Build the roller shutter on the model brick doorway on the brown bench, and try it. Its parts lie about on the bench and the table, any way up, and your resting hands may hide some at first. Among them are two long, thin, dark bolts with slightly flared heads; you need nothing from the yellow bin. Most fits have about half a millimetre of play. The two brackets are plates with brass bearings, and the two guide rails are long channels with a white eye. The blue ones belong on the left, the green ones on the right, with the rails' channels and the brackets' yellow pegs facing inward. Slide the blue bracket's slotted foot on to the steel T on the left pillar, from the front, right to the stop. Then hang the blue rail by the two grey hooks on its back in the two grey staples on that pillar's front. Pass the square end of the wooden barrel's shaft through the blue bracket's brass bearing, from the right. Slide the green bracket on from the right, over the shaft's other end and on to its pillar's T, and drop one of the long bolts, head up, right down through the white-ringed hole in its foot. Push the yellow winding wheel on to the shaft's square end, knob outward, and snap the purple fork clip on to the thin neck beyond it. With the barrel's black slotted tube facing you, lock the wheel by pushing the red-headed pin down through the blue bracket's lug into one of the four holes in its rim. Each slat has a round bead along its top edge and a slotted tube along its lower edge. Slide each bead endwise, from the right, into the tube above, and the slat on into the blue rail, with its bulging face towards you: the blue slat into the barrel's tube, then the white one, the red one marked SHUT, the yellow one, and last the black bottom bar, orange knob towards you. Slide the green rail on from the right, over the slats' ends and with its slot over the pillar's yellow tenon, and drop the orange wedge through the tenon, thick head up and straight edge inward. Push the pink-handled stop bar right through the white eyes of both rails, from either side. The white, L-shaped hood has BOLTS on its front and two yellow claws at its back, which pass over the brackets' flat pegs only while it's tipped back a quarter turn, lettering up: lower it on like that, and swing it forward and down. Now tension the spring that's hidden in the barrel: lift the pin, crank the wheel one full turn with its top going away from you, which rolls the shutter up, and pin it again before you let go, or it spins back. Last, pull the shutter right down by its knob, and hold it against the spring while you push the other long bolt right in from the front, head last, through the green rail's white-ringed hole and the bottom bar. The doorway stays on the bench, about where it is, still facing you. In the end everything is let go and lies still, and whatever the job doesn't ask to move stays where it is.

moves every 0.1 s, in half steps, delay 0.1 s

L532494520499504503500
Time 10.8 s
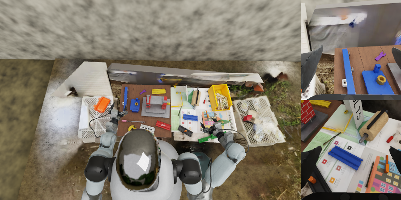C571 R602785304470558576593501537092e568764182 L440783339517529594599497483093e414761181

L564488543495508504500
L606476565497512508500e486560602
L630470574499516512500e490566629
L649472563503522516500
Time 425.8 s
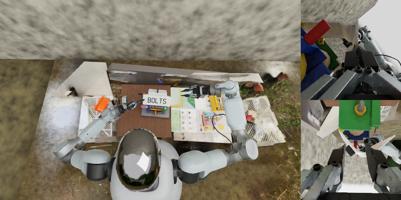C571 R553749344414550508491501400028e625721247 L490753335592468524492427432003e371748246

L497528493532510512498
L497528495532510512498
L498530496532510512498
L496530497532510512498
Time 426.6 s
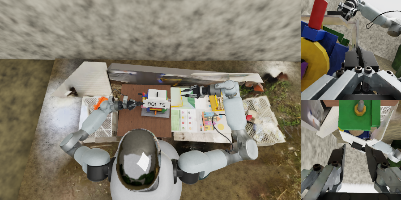C571 R553749344414550508491501400028e625721247 L490764332598480498491465407003e377751256

L500530504530504512498
L500524504525502510498
L500520504519502509498
L500518504518502505498
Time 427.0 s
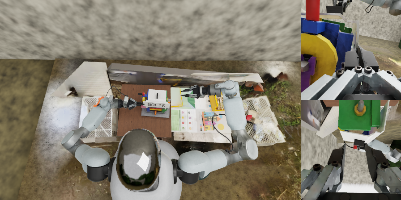C571 R553749344414550508491501400028e625721247 L490769333599488492490482402003e378751260

L500516504517500503498
L500516504515500504498
L500514504515500504498
L500512504512500503498
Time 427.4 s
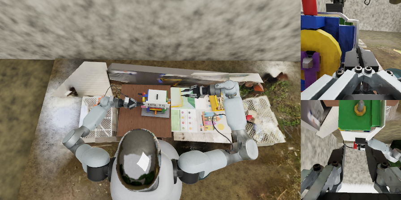C571 R553749344414550508491501400028e625721247 L490772333599492491490496401003e379752261

L499506503505500502498e496492511
Le495490509
hold
hold
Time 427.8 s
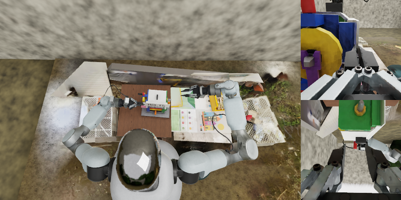C571 R553749344414550508491501400028e625721247 L490773334599493490490499400003e379751262

hold
L499502503500500500514
L498502501500500500508
L500500500500500500506
hold
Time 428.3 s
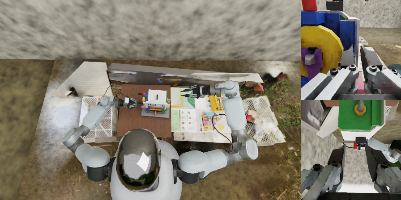C571 R553749344414550508491501400028e625721247 L490774334599494490490499400010e379751262

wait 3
L494498501
L487500501
L476500505
L468502506
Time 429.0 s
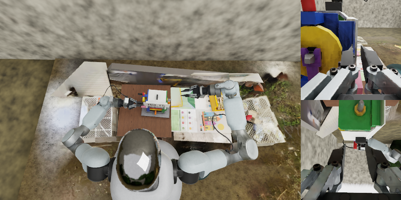C571 R553749344414550508491501400028e625721247 L488773334599494490490499401010e378750262

L443504509
L421506511
L443508511e483480501
L481506507e492488506
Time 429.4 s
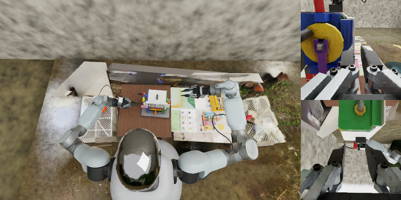C571 R553749344414550508491501400028e625721247 L477774335599494490490499401010e376748261

hold
hold
hold
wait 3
R471500500 L495496509503500505517
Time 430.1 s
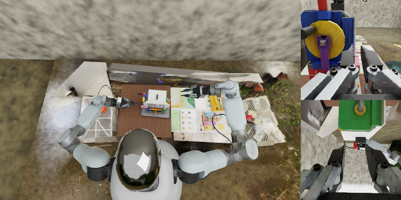C571 R553749344414550508491501400028e625721248 L476774335599494490490499401010e375746262

R441502501 L491494518502500510517
R404504498 L483488526502498514513
R386506498e491508524 L480486529504498518505
R378504495e488510530 L481484531505498520500
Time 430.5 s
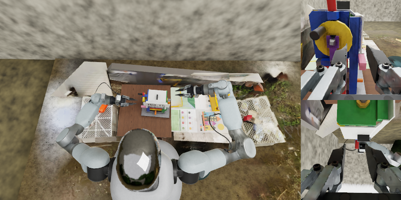C571 R540750345414550509490500401028e624724250 L473773339600502491491500400026e373743263

R380502494 L484482532504498518500e483460521
R377502496 L489484534504502518500e489462529
R377500496 L494484538503504521500
R390500496 L498484538504502518500
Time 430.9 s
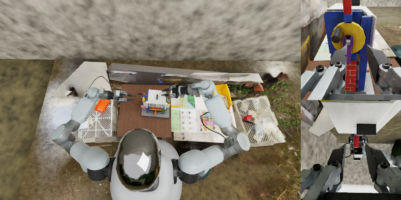C571 R516751346414550509490500400028e619728257 L471770347598516492491501400026e371736268

R403500497 L498486534504502514500
R430500497 L498492525501502511500
R447498496 L498494519500500509500
R476498500e495494513 L497498508
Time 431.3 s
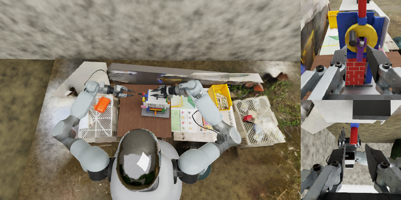C571 R500751345413550508491500400028e614733265 L470767353596525491490502401026e372733273

R490498498e503490505
hold
hold
hold
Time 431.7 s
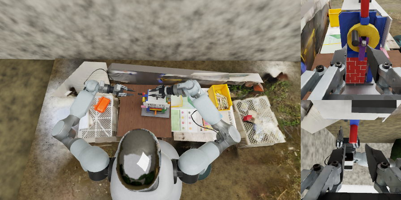C571 R496751345413550508491500400028e613733266 L470767354596527491490502400026e372733274

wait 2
R483510501 L521506497
R469518504 L536510496
R464520499 L540510492
R472518502 L532510492500502500500
R478516501 L524508495
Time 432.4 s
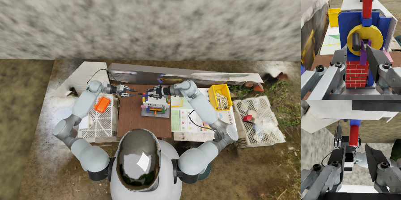C571 R491753346413549508492501400028e611735268 L476768353596527491490502400026e373734275

R487512501e500490509 L516504497
R489510501e502488508 L514502498e502492508
R493510503 L514504498e500490509
R492508502 L512502497
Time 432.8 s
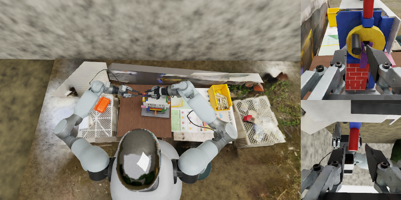C571 R488755346413550508491501400028e610734270 L479770353596527491490502401026e374734276

R490506502 L511500499
R490508502 L511500499
R490508502 L513500499
R492508502e502490508 L513502499
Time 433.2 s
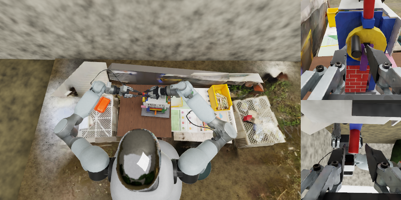C571 R486756346413550508492501400028e609735271 L481770353596527491490502401026e374734276

R496506500501500497473e503488507 L508502498500502500473
R501504502501500497473 L504500498500502500473
R501500502500500500481 L501498502500500500481
R500500500500500500487 L500500500500500500487
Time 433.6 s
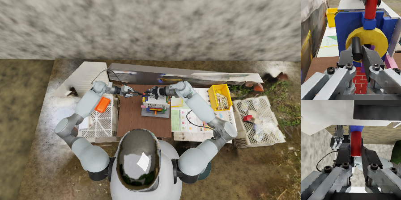C571 R485757346414550508492501400014e609734272 L482770353596528491490503401014e374734277

R500500500500500500487 L500500500500500500487
R500500500500500500487 L500500500500500500487
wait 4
R500482500
R500464500
R500466500
R500482500
